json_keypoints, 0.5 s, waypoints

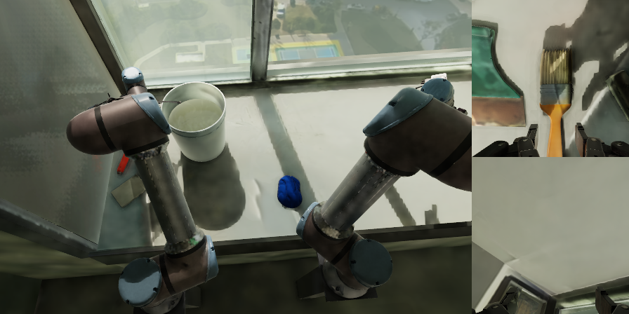R 496 -733 281, 29 -63 -72, 74 63 -25, 87. L 728 433 36, 2 14 -99, -67 74 9, 46. Camera -93 43 1121, 48 -2 -88, -7 -100 -2
{"right": {"points": [461.3, -657.3, 367.6, 457.0, -766.2, 294.2, 535.6, -699.0, 267.6]}, "left": {"points": [725.7, 415.6, 154.5, 706.3, 456.9, 38.7, 750.0, 408.4, 32.7]}}

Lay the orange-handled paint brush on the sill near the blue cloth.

{"right": {"points": [461.4, -657.3, 367.5, 456.5, -766.3, 294.1, 535.7, -698.6, 267.2]}, "left": {"points": [725.4, 415.8, 136.5, 707.2, 455.1, 20.5, 747.6, 410.0, 14.8]}}
